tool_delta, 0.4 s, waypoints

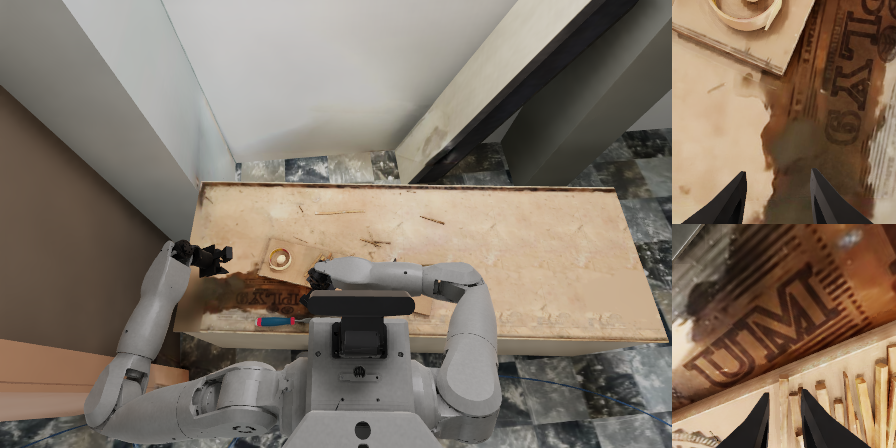R -65 1327 361, 0 100 1, -77 -1 64, 20. L -419 1233 416, 42 91 6, 15 -1 -99, 39. Camera 1378, -1 90 43, 100 1 0

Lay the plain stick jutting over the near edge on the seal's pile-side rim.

R501499519500501501501 L499499498499499501502
